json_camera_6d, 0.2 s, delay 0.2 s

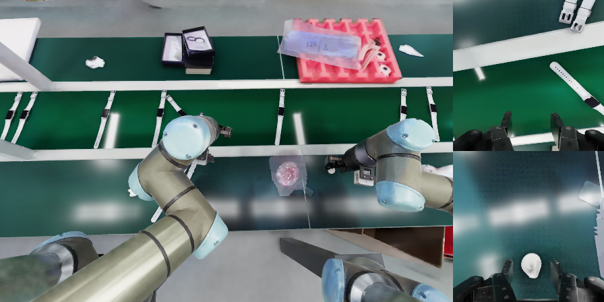R 404 64 699, -1 32 95, -98 -17 5, 49. L -46 -79 626, 8 -19 98, -98 -17 5, 50. Camera 710, 1 -32 -95
{"right": {"position": [0.404, 0.064, 0.699], "rotation": [-0.173, 0.932, -0.318, -0.985, -0.167, 0.047], "gripper": 0.049}, "left": {"position": [-0.046, -0.079, 0.626], "rotation": [-0.158, 0.967, 0.199, -0.984, -0.170, 0.046], "gripper": 0.050}}

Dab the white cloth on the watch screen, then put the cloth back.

{"right": {"position": [0.404, 0.068, 0.710], "rotation": [-0.173, 0.931, -0.320, -0.985, -0.166, 0.047], "gripper": 0.050}, "left": {"position": [-0.046, -0.079, 0.626], "rotation": [-0.158, 0.967, 0.198, -0.984, -0.170, 0.045], "gripper": 0.050}}
